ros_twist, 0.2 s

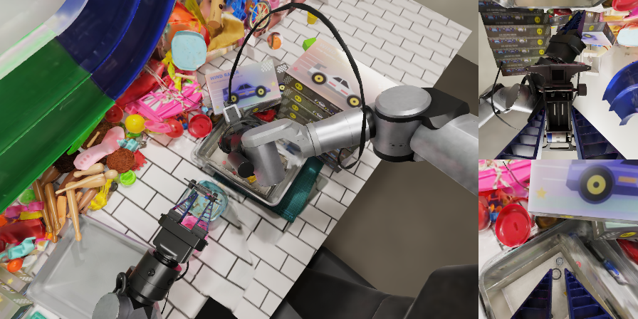R 547 -210 71, 61 -27 -74, -40 -92 0, 19. L 440 8 212, 17 -99 -1, 99 17 0, 36. Camera 310 38 771, 22 -26 -94, -76 -66 1

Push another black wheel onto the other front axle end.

right_twist: {linear: {x: 0.010, y: -0.005, z: -0.027}, angular: {x: 0.00, y: 0.02, z: -0.14}}
right_gripper: {position: 0.018}
left_twist: {linear: {x: 0.000, y: 0.000, z: 0.000}, angular: {x: 0.00, y: 0.00, z: 0.00}}
left_gripper: {position: 0.000}
